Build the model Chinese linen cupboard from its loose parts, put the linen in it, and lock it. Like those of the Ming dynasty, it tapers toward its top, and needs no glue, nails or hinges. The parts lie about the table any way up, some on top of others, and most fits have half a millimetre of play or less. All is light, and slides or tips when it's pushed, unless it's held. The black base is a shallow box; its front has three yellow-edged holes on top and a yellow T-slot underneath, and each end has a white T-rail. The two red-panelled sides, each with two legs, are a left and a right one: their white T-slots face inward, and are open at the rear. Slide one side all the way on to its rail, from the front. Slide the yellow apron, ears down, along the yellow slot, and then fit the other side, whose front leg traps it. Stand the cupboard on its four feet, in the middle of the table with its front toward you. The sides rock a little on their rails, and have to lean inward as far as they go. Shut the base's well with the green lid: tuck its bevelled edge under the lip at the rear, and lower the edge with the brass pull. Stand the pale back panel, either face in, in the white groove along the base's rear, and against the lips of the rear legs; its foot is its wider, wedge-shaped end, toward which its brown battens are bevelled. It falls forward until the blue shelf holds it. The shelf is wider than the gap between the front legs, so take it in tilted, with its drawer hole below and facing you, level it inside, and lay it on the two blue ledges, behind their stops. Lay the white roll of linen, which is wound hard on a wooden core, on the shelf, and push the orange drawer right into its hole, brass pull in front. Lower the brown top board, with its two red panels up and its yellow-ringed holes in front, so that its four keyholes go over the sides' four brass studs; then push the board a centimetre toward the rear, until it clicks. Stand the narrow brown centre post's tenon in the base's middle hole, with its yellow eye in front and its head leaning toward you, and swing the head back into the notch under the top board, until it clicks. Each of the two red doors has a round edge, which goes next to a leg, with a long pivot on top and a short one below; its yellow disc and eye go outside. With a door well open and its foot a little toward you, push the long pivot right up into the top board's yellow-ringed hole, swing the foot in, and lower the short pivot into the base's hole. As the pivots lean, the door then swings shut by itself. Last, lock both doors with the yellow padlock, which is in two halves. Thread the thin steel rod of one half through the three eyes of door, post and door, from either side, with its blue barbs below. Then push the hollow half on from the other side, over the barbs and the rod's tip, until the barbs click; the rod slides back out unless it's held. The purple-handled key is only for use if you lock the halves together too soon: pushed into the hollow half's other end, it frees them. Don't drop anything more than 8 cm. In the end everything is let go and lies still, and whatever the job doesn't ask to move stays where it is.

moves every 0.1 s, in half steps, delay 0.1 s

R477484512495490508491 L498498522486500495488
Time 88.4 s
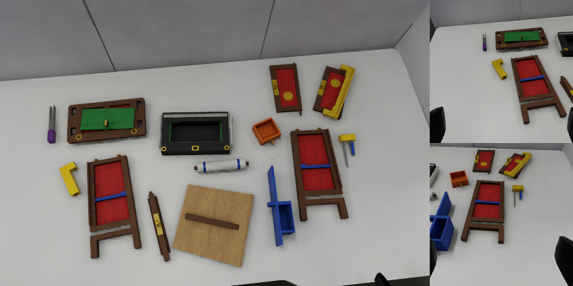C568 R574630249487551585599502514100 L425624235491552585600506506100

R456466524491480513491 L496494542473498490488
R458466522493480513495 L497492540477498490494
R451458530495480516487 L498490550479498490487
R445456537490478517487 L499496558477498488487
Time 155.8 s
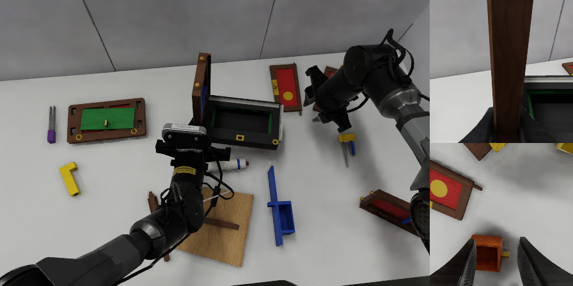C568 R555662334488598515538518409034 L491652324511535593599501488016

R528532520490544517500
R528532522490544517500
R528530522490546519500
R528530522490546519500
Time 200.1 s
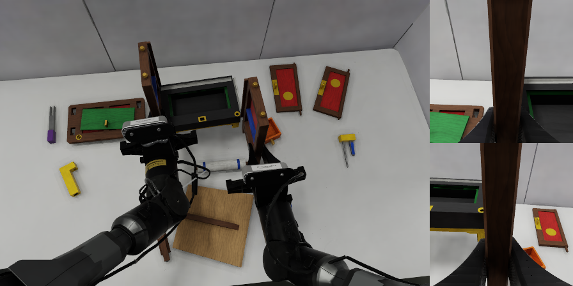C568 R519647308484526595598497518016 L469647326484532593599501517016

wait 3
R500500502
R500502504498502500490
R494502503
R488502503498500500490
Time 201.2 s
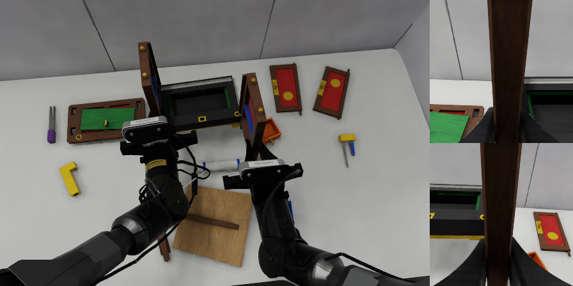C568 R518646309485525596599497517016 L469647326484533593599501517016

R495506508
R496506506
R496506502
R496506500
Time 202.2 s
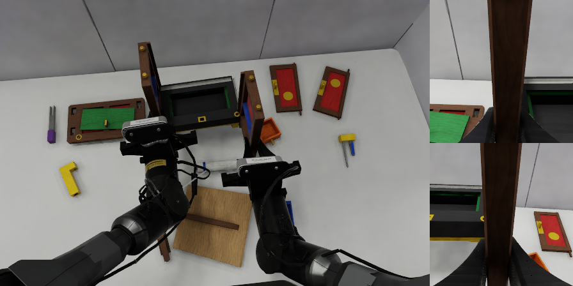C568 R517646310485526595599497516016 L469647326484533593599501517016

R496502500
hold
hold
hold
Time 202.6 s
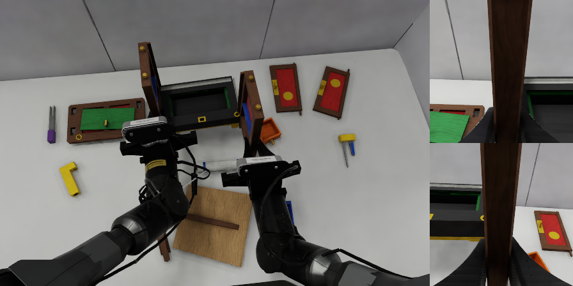C568 R517646311485526595599497516016 L469647326484533593599501517016

hold
R498500500
R496502500500498500490
R498500502
R500500504
R499500506
R499500508
R497498508
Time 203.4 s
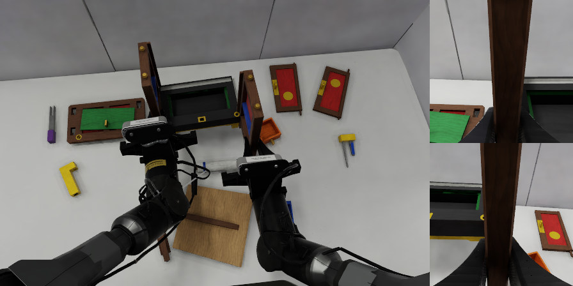C568 R517647311484527595598497517016 L469647326484533593599501517016

R497498508
R497496508
R497496510
R497496506
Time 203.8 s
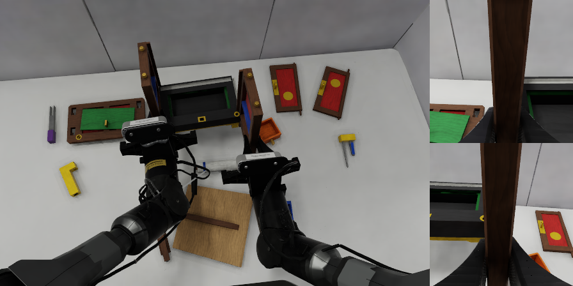C568 R517647312484527595598497517016 L469647326484533593599501517016

R498496504
R498496502
R498496502
R498496502
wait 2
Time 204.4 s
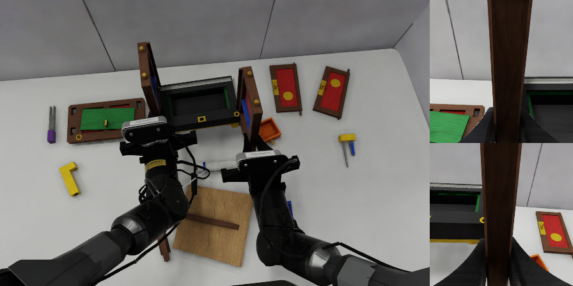C568 R517647313484527595598497517016 L469647326484533593599501517016

hold
hold
R501496510504500500490
R502494518508500503490
R501494516508498503490
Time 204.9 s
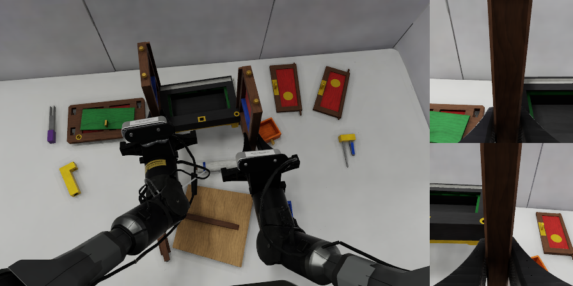C568 R517647314484527595598496518016 L469647326484533593599501517016

R501494514508498503490
R501494516508498503490
R501494516508498503490
R499494516506498503490
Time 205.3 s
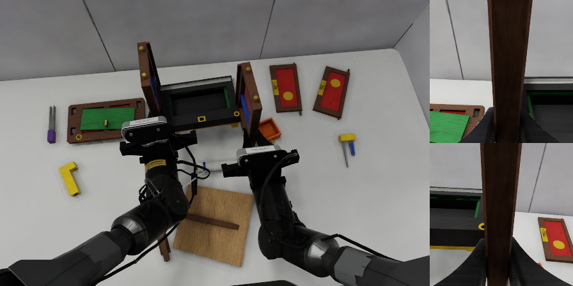C568 R517647316482524595598496520016 L469647326483533593598501517016

R498496518506496503490
R496496518506496503490 L504500498
R499496512 L506502499
R501496508 L510502499
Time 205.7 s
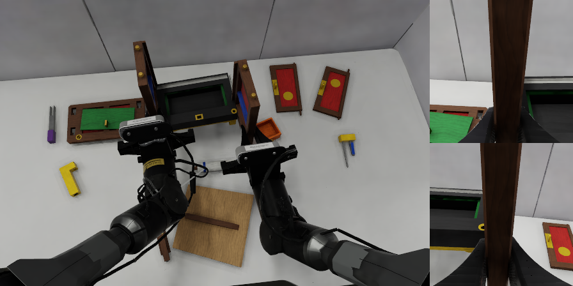C568 R515647318478522595597496523016 L467647326482532593598501519016

R503496506 L512502497
R503496506 L512502497
R503496506 L510502497
R506496504 L510502499
R504496504 L510502499
R504496504 L510502499
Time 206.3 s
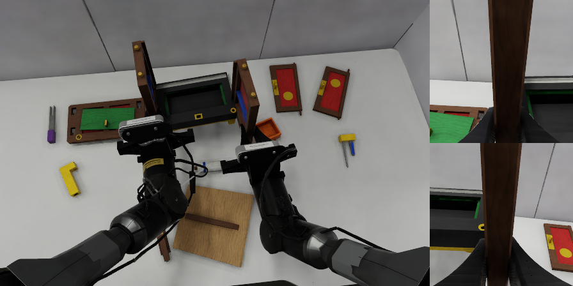C568 R515647318478522595597496523016 L467646327482532593598501519016

R504498504 L508504497
R501500508498502500490 L508504497
R501502512496502498490 L506504499
R499496516 L504504498
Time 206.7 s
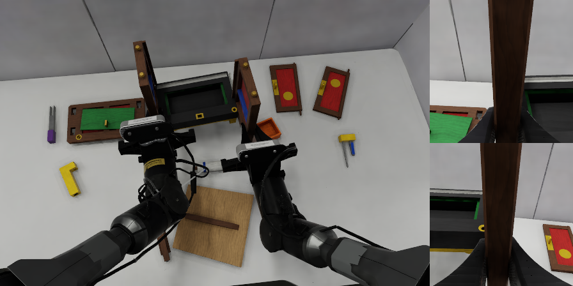C568 R516647319479521595597497523016 L468646326482532593598501519016

R497492516498502498490
R495494510
R496496504 L492500501
R494496497 L490500501
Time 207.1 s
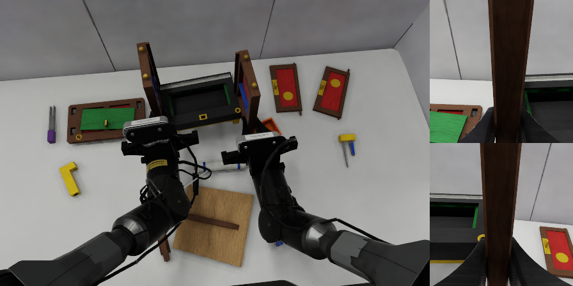C568 R516647323481522596598496521016 L470647326484533593599500517016

R496496496 L490500501
R496496496 L492500501
R494496496 L492502501
R494498496 L490502501
R494498496 L492502501
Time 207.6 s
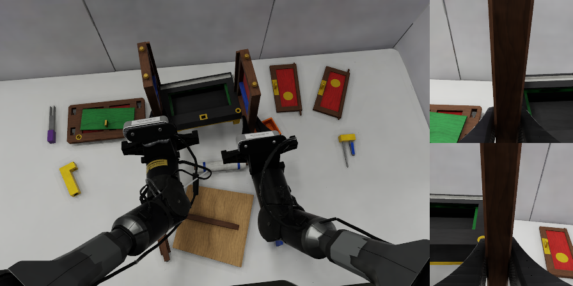C568 R516647323481522596598496520016 L470647326485533593599500516016

R494498496 L490502501
R494496496 L492500501
R496498496 L492500501
R496496498 L492500501
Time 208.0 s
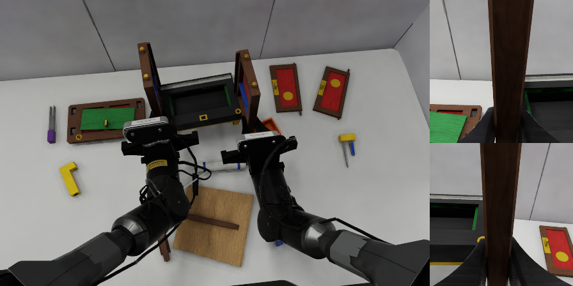C568 R516647323481523595598496520016 L470647326485533593599500516016

R496496498 L494500501
R498496498 L494500501
R498496498 L496500502
L496500502
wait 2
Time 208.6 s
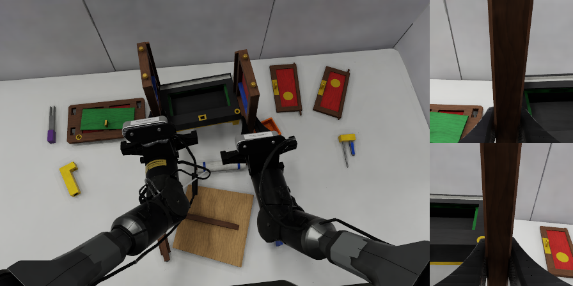C568 R516647322481523595598496521016 L469647326484533593599500516016

R497500508
R497500514502498502490
R497500514
R498502518
R500502522
R500502522
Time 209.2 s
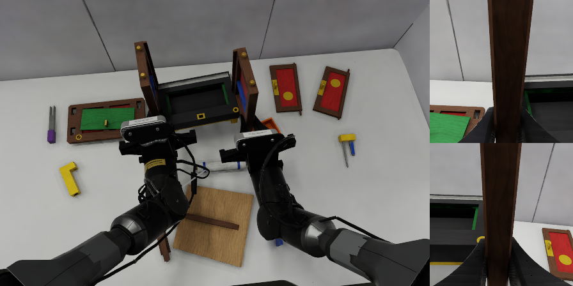C568 R515646323480522595598496522016 L469646326483532593598500517016

R504502524 L506502499
R506504527504502500490 L510502497
R508504527 L512502497
R508504523 L514502497
